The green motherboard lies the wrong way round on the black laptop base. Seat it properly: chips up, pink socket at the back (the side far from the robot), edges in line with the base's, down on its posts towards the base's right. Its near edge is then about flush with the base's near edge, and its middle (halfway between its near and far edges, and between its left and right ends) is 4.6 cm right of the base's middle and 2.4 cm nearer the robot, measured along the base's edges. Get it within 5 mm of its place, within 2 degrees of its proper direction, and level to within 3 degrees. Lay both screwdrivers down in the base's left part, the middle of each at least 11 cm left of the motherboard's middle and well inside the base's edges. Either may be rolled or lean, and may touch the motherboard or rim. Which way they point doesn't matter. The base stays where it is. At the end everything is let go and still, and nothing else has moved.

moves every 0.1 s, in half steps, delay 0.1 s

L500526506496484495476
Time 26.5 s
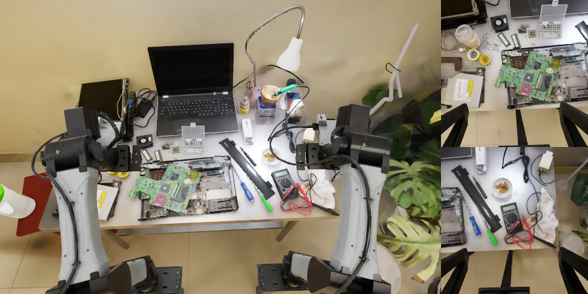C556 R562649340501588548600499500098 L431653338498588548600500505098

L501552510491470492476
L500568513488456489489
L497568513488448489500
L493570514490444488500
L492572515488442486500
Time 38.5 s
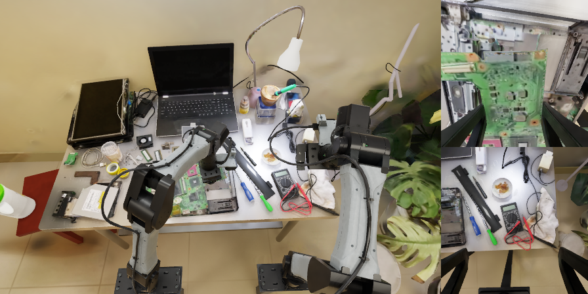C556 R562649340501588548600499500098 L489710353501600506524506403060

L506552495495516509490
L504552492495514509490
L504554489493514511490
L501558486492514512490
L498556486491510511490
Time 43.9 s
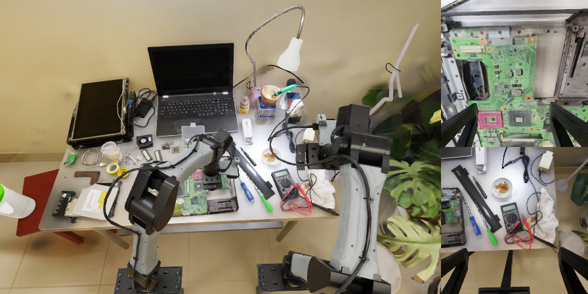C556 R562649340501588548600499500098 L488714351499600508513508401077

L439424505518488477500
L438442492513486478500
L439454486510488478500
L438462482509490479500
L431460480510488478500
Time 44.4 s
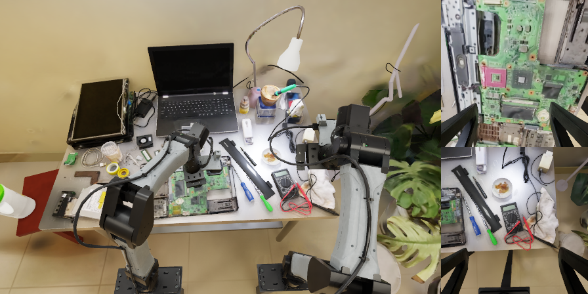C556 R562649340501588548600499500098 L473705348507599512526510404077

L428456482513488478500
L431456483513490478500
L431458483513490478500
R489528496493494498460 L432460481512492480500
R478556492486486496460 L434460480513492481500
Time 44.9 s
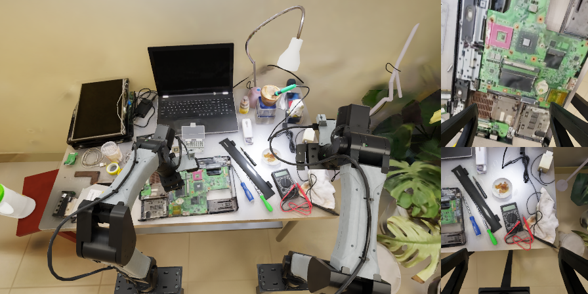C556 R562651340500589547600500500077 L456700345515597518540510409077

R471576488482482494460 L434462477513494481500
R478550490489484493475 L458470481511498485500
R480546488491484492487 L458470481510500484500
R477552488491482492500 L452470477510498484500
R472568485485478492500 L435466476511492483500
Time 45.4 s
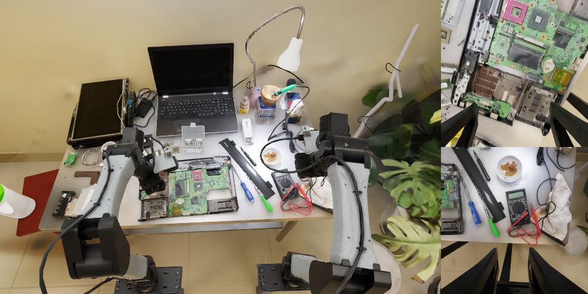C556 R556665337497594534599499511034 L442696342521595522550509414077

R480550488491484492500 L459468482512498487500
R481550490491484492500 L460468484512500487500
R478558490488482492500 L453464482514498486500
R472572485485478492500 L436460483516492484500
R481552490489484493500 L455460496517498489500
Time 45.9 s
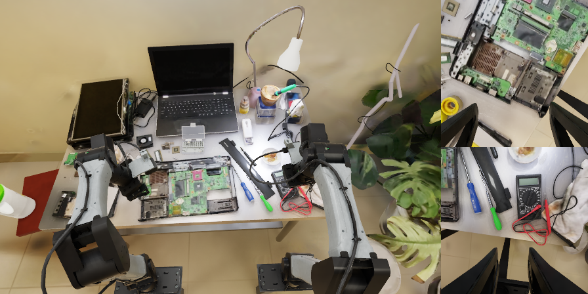C556 R551677335497597525598498521034 L431695337527593524558504419077

R481556490486484493500 L454454502519500492500
R478564492485482492500 L445456499519498489500
R473582489479478491500 L430458494518492487500
R481562490484484493500 L449464501516498491500
R485554492484482493500 L449464501516498491500
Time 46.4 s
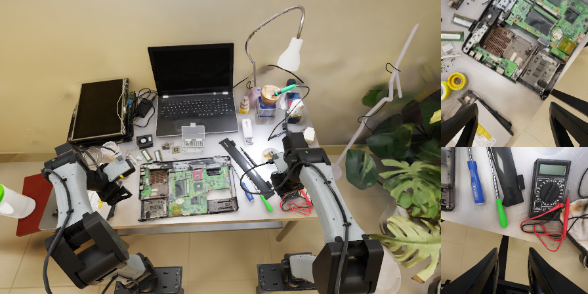C556 R545692331498599512594498534034 L417690333532590530567502425077

R484552493484480493500 L441460498518496490500
R481558493481476493500 L428460495518492490500
R486546493486482493500 L447466503518496493500
R491542495493488495500 L457468505517498496500
R493540495497492497500 L463468502516498494500
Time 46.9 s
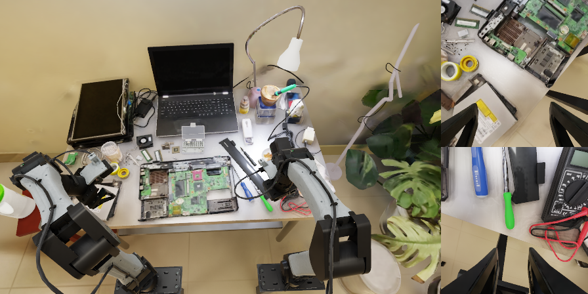C556 R542701330499600503590499543034 L407687330536587535572498430077

R495544494496494495500 L460468502515498496500
R495538494497494497500 L464470504514498498500
R496532495 L471472506514500498500
R496526495 L475474505513500500500
R496524495 L478476505513500500500
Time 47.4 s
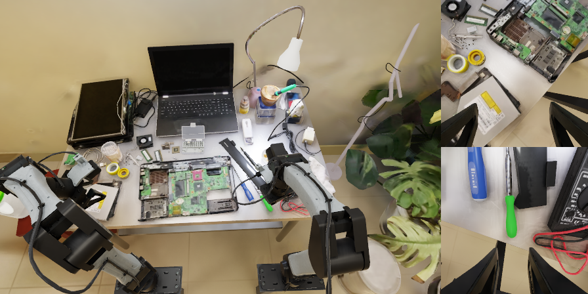C556 R541708330500600503589499545034 L400685329538584538574497433077

R496524495 L478476505513498500500
R497524497 L478476505513498500500
R497524497 L478476505511498501500
R499518496 L485478507511500501500
R499512496 L491478508510500502500
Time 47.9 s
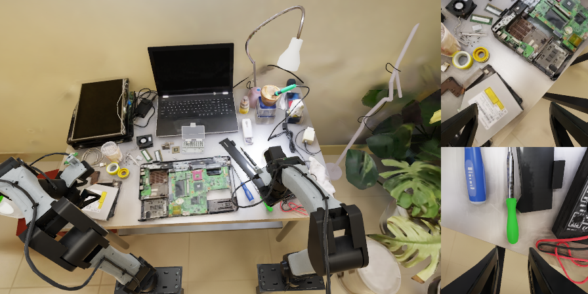C556 R541711329500600502589499546034 L397684328538584539575496434077

R499506498 L494480508510502502500
R499506498 L495480507510502502500
R499506498 L495480507510500502500
R499506498 L495480507510500502500
R502504499 L495484507508500501500
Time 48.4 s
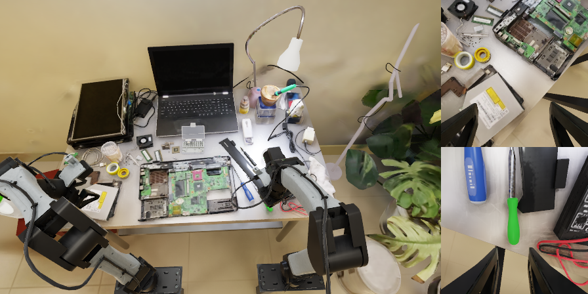C556 R541712329500600502589499547034 L397683329538583541575498434077

L498488504506502500500
L500492503
hold
hold
hold
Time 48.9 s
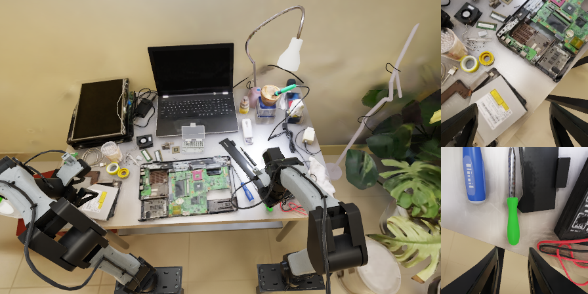C556 R541712329501600502589499546034 L396682329538582543575500434077

hold
R500518500497500500500
R500532500
R502538496
R500532494497498500500
R500518497
R500514497
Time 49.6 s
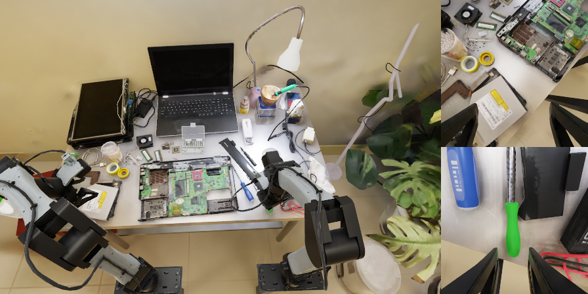C556 R541719329501600501589499546034 L396682329538582543575500434077

R500514500
R502518499
R500518497
R500512497
R500510500
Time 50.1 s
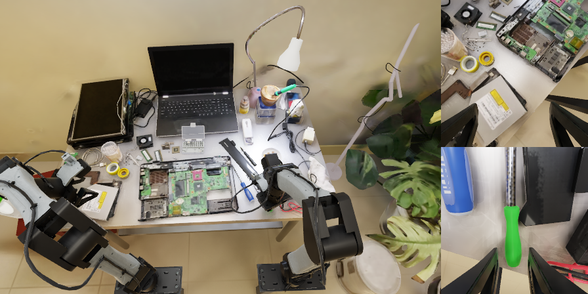C556 R541722329501600501589499546034 L396682329538582543575500434077

R500510500
R502508499
R500504497
hold
hold
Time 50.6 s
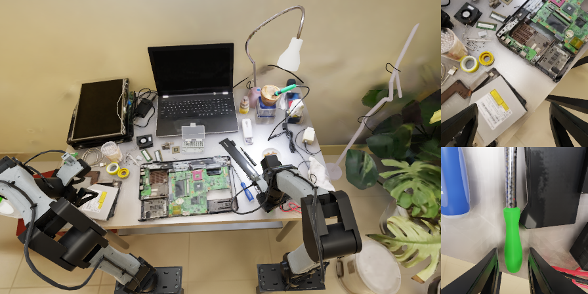C556 R541723329501600501589499546034 L396682329538582543575500434077

hold
R500500500500498500466
R500500500500498500466
R500500500500498500482
R500500500500498500482
R500500500500498500482
R499482508511498501490
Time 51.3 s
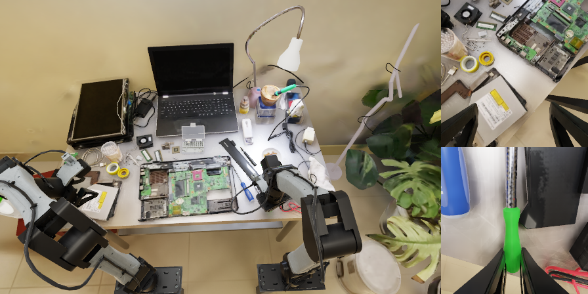C556 R541723329501600501588499547018 L396682329538582543575500434077

R498462520520500502490
R498434528534500503490
R495410538545500504490
R498430528534500503490
R499462514520500502490
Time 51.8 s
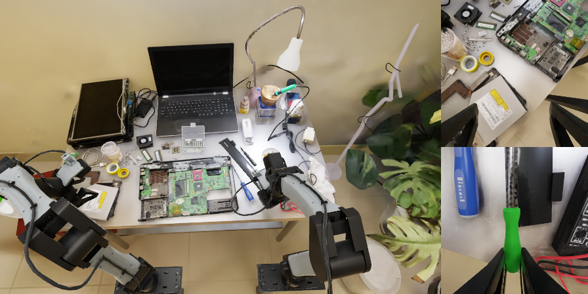C556 R541713333499598519588492546018 L396682329538582543575500434077

R500486506507500499490
R498488504
R498488504
R498488504
R498488504
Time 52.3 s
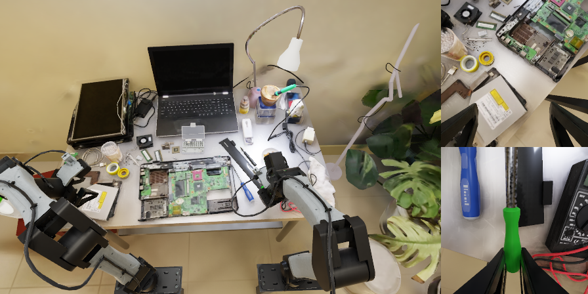C556 R541713333500598520588491547018 L396682329538582543575500434077

R498490504
R500494503
R500496503
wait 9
R470490499
R442480496
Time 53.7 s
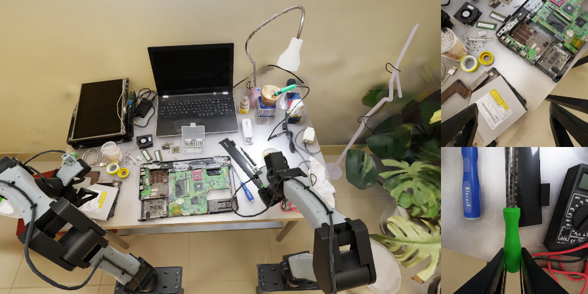C556 R540712333500598521588490547018 L396682329538582543575500434077

R425476498
R422482500500512503490
R422492497497518503490
R425502495494522502490
R425506495494522502490
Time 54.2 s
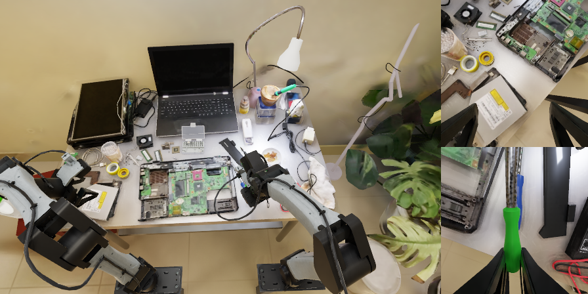C556 R523707332497597523587491549018 L396682329538582543575500434077

R424508496494524502490
R424508496494522502490
R424510493493522501490
R422510495494522500490
R422512495494522500490
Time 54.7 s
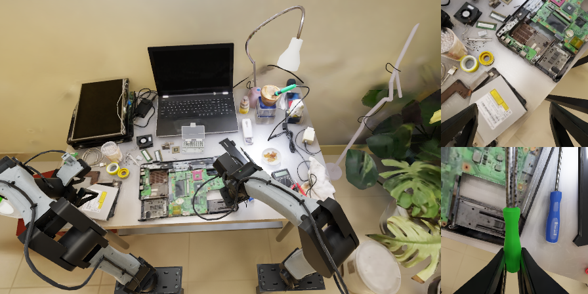C556 R506706331496598520591495542018 L396682329538582543575500434077

R422512495496522501490
R422512495496522501490
R424514496494520500490
R422514497494520500490
R421516496496520498490
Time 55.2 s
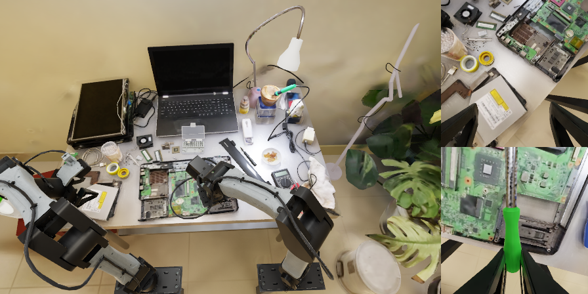C556 R488706330496598519594498534018 L396682329538582543575500434077

R422516495496518498490
R422516495496518498490
R421518496496518498490
R421518496496518498490
R421520496496518498490
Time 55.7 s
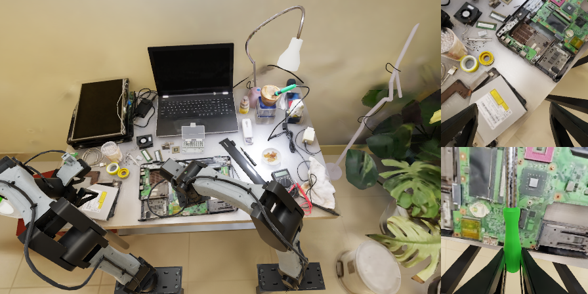C556 R470705328495598517596500527018 L396682329538582543575500434077

R421522496494518500490
R421522496494518500490
R421526493494518500490
R417528491494520500490
R421530490493520501490
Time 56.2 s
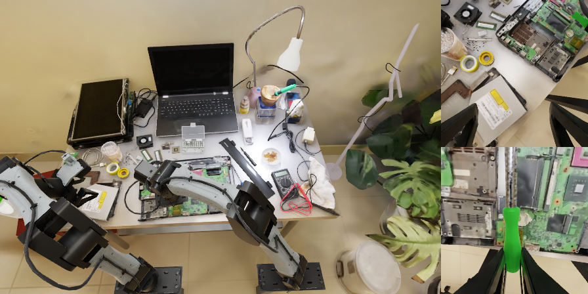C556 R452705328495599516598502518018 L396682329538582543575500434077

R440548493494516500490
R459562495496512498490
R475568495495508494490
R479564497496504495490
R480556498
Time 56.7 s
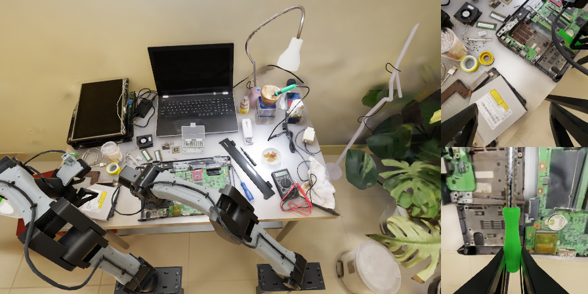C556 R442710327495599515599503511018 L396682329538582543575500434077

R483548499
R487542497
R490544498
R493544498
R497548500
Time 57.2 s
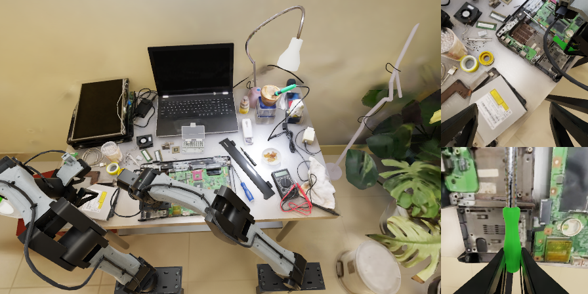C556 R439713327494599516599505511018 L396682329538582543575500434077

R502554496496500495490
R506554495495500491490
R514554491494500490490
R514550491494500490490
R514548491494500490490
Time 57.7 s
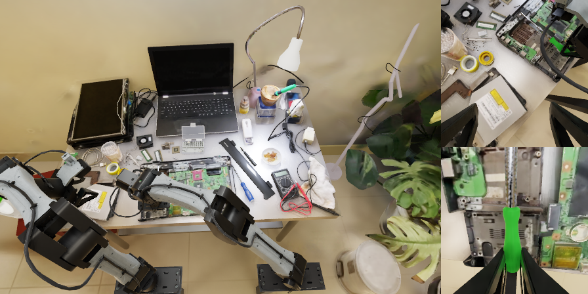C556 R437714328491598516599507511018 L396682329538582543575500434077

R512546493494500490490
R512546493494500490490
R512542493495500491490
R510528494495500494490
R503510497
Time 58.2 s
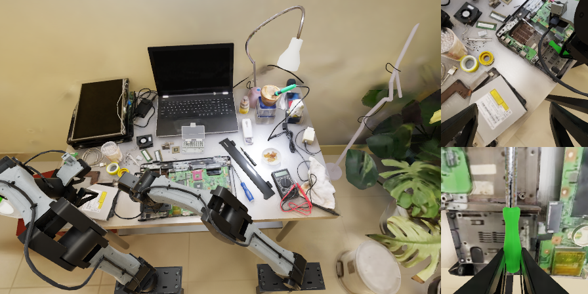C556 R439720327496599514599502511018 L396682329538582543575500434077

hold
hold
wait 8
R498498501501500502514
R498498501501500502512
R498498501500500500510
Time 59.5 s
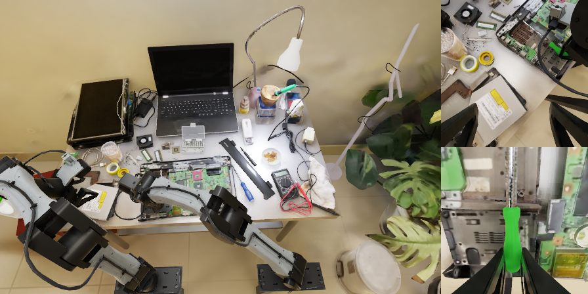C556 R439720327496599513599503511029 L396682329538582543575499434077

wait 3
R497482503503500503500
R495466504504500507500
R491444505507502512500
R490422506509502516500
R488400507510500521500
R488382507513500525500
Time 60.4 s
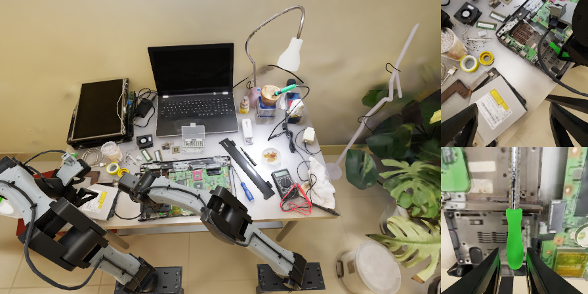C556 R438718327493599514599505510029 L396682329538582543575499434077

R519400510508498519506
R554430515505494512506
R581462513501490502500
R567478514499492498500
R566480513499490498500
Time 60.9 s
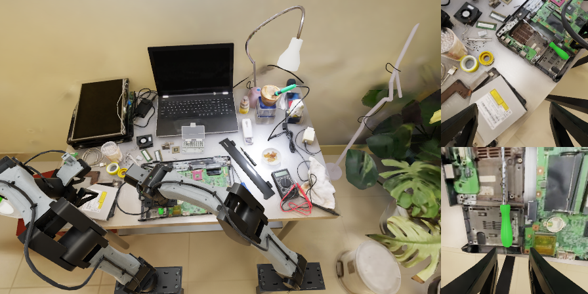C556 R447708329489598516599509512035 L396682329538582543575499434077

R570476509498486501500
R586474512497486500500
R562468511500488503500
R562472511501488504500
R569478507500486503500
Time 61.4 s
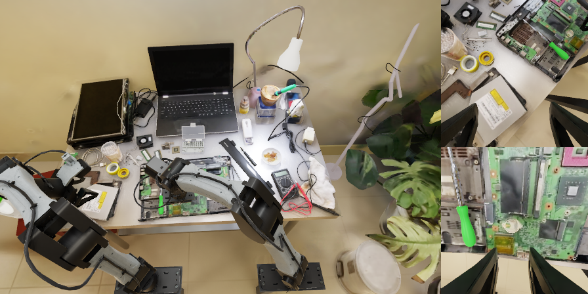C556 R459708331491599513598507516035 L396682329538582543575499434077

R587482508497484500500
R562478511501488502500
R560478509501486502500
R568482506500484500500
R586484506497484500500
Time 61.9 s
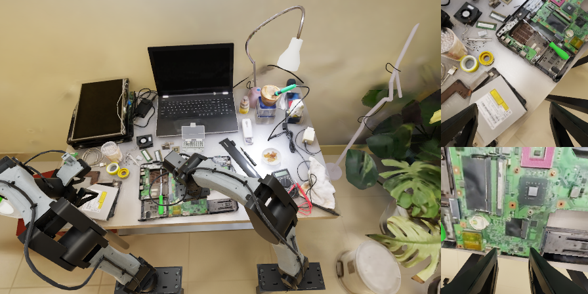C556 R474708333494599509598504521035 L396682329538582543575499434077

R565482508498488501500
R565482506500486500500
R572486502499484498500
R589488503497484497500
R567486502499488498500
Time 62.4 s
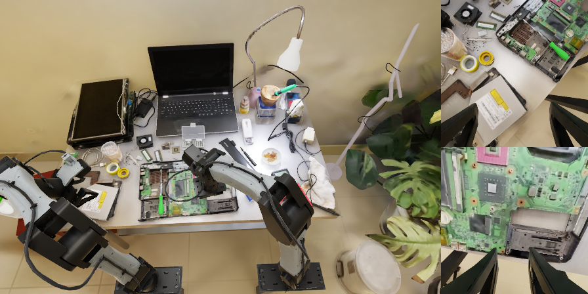C556 R486708336495600507597503525035 L396682329538582543575499434077

R565488500499486498500
R575490499496484498500
R592490501496484498500
R568488500499486498500
R566490497499484498500
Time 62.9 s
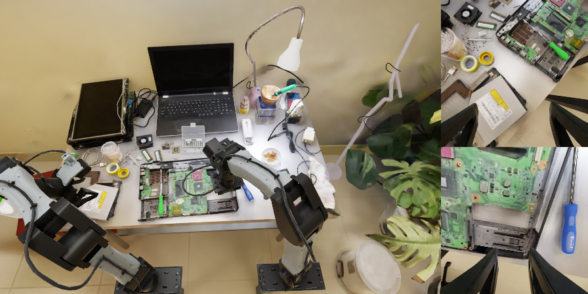C556 R503708339498600504596500529035 L396682329538582543575499434077

R571492498497482497500
R580494498497484497500
R567492499499484498500
R550500494499486498500
R540508492499486498500
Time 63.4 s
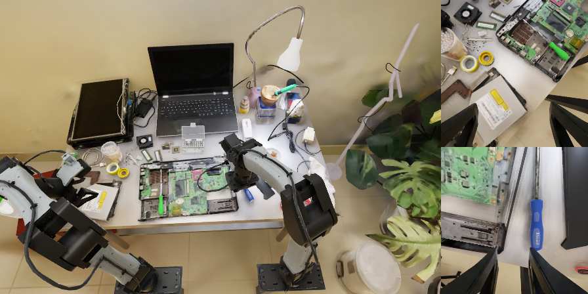C556 R514708341500600502594499535035 L396682329538582543575499434077

R536514490499490498500
R532514491502492499500
R526510494503494500500
R525508495503494500500
R523504496503494500500
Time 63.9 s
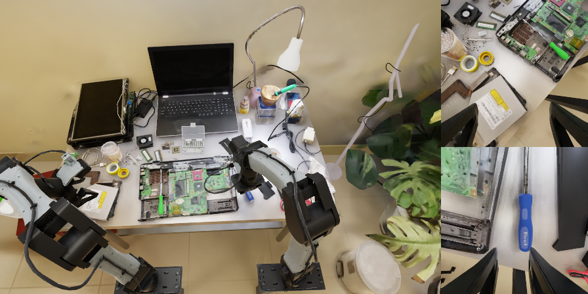C556 R519712340501600499592499538035 L396682329538582543575499434077

R523506496
R522506495
R520504493
R515502493
R512498493
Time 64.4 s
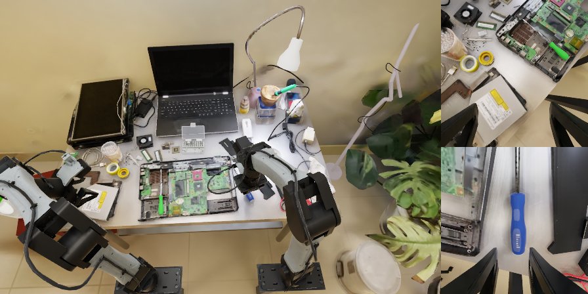C556 R521714340501600499592499540035 L396682329538582543575499434077

R510496494
R510496494
R510496494
R507494496
R504492499
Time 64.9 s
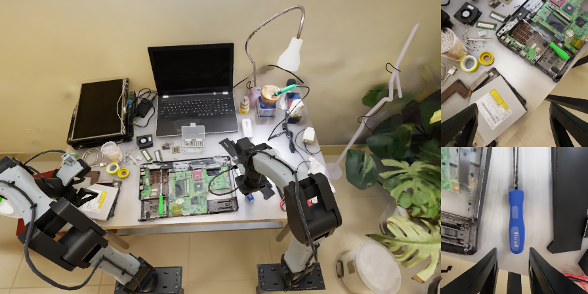C556 R522714340501600500592499540035 L396682329538582543575499434077

R503496500
hold
hold
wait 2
R501518502
R501530504
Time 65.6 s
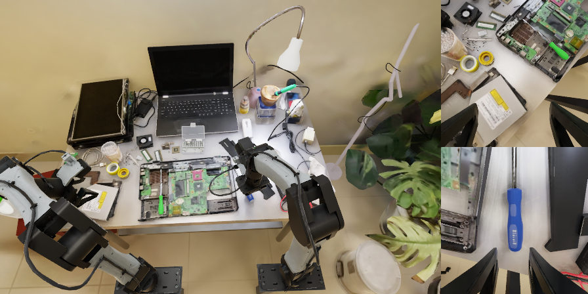C556 R522713340501600501591499541035 L396682329538582543575499434077

R503538500
R504538499
R505534496493500495500
R505534493493500495500
R502534493492500496500
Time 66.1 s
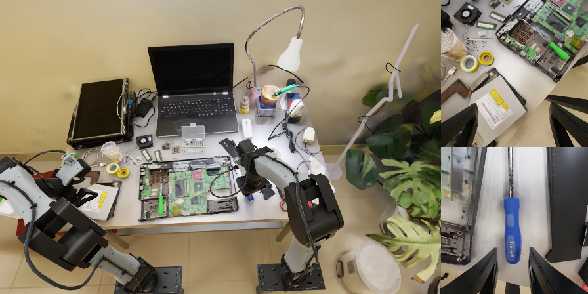C556 R523717341500600504591498540035 L396682329538582543575499434077

R501536492492500496500
R501536492492500496500
R502536490492500496500
R501534492492500496500
R501530492492500496500
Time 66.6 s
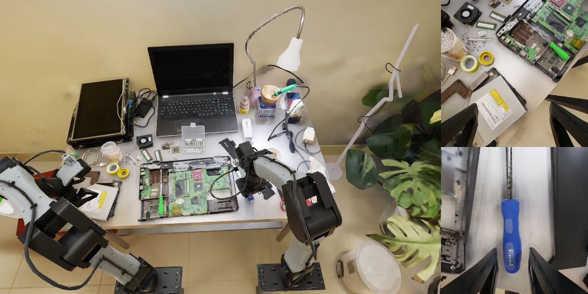C556 R523720341500600504591498540035 L396682329538582543575499434077

R501524492492500496500
R501520492492500496500
R502520493493500498500
R501520492493500498500
R501520492493500498500
R502516493493500498500
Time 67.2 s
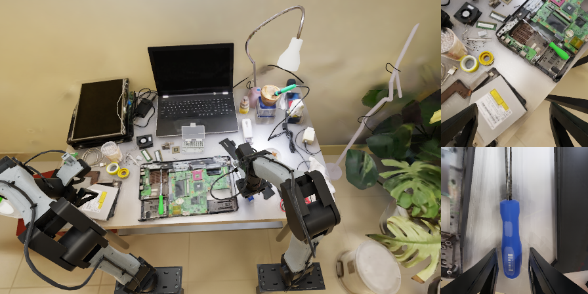C556 R523723341501600502591498540035 L396682329538582543575499434077

R499508496
hold
hold
hold
R498500501500500500464
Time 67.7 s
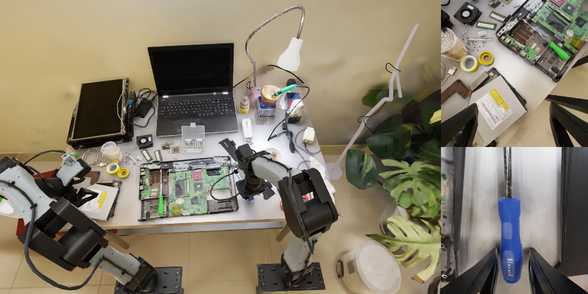C556 R523724340501600501591498540035 L396682329538582543575499434077

R498500501500500500464
R498500501500500500480
R498498501500500500480
R498500501500500500480
R505496506
R512492511503500500490
R509478516510500502490
R505462522515500506490
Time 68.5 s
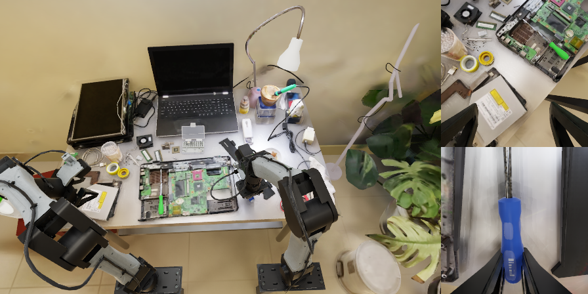C556 R523724340501600501591499541020 L396682329538582543575499434077

R503434529526500507490
R497406534537500510490
R499418530531498508490
R503448519519500505490
R503478510511500501490
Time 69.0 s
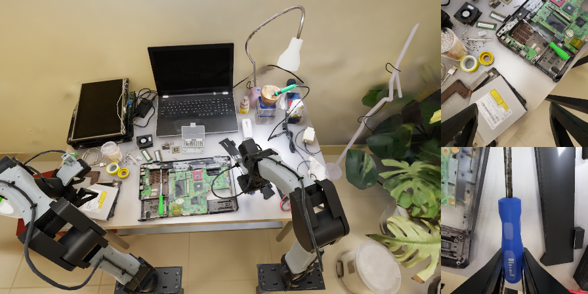C556 R523714344497599513591498540020 L396682329538582543575499434077

R505482509508500501490
R505482509508500501490
R505482509508500501490
R504482507508500501490
R502486506506500500490
R501492504
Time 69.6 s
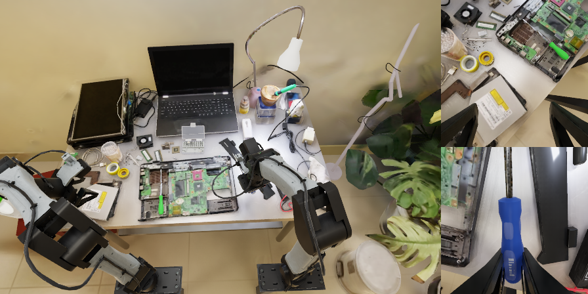C556 R523713345497599515591497540020 L396682329538582543575499434077

hold
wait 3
R471490496
R443482491
R420474486
R435482492
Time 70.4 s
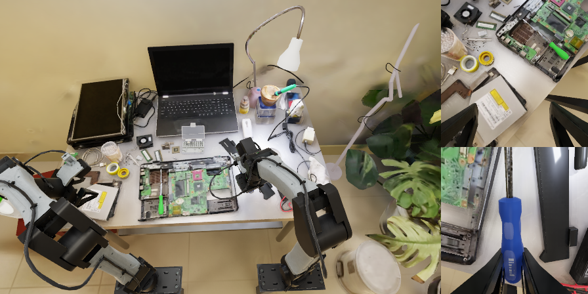C556 R517709343496599517590496543020 L396682329538582543575499434077

R437494490500510503490
R430502485497514503490
R412504480495514504490
R436506483494514502490
R437508485494516502490
